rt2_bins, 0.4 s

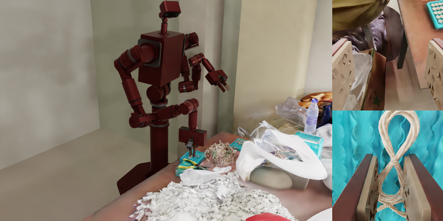R 422 -413 44, 1 0 -100, -100 1 -1, 12. L 422 137 260, 72 -26 -64, -34 -94 0, 37. Base. Head -34 57. Camera 1007 -1874 863, -43 84 -34, 89 45 0

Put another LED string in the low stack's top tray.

0 130 128 125 128 127 128 169 128 128 128 128 128 128 130 128 128 128 128 128
